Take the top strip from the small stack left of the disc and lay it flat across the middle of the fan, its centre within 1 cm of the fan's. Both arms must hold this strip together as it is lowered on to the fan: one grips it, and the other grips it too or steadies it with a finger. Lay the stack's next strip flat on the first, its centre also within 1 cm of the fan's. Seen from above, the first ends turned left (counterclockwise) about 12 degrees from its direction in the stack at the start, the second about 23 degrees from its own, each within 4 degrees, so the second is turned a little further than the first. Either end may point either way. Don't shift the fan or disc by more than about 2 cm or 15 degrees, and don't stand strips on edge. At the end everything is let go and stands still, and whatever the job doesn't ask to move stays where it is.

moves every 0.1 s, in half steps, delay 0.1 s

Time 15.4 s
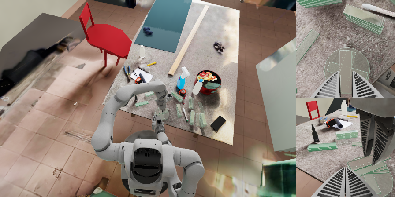C558 R522815400489553584599499514000e541764245 L537814411511599508550501413026e469689372

R518494511 L503498497e516480492
R517494507 L507492502
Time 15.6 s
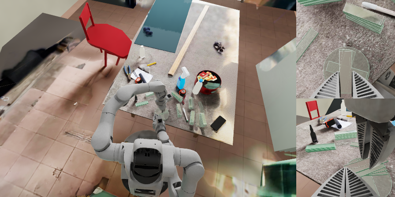C558 R523815401488553584599500514000e541765246 L537815410512599507551500414026e469688372

R516500503 L503500497
R511504502 L496508495
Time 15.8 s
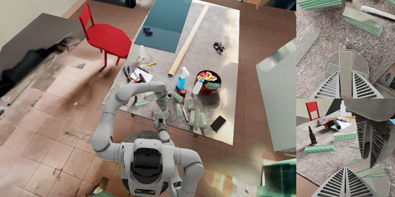C558 R524814402488553584599500514000e542766246 L538814411512599508550500414026e470686371

R511510502 L495516497
R511518502 L495522497e519496494
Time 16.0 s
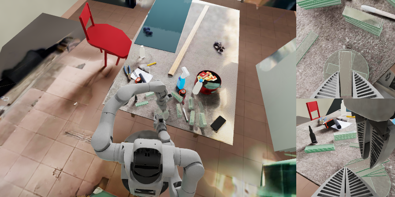C558 R524815401487553584599500515000e542766247 L538815411512599508550500414026e470687371

R511520502 L495526497e521498493
R512514504 L497518499
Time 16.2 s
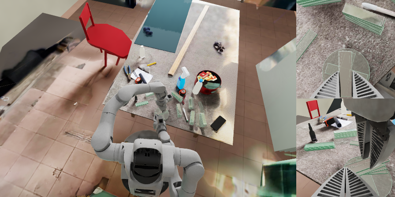C558 R524818401487553584599501515000e542766247 L538817411512599508550500414026e471687371

R511512502 L497516497
R511510501 L496514495
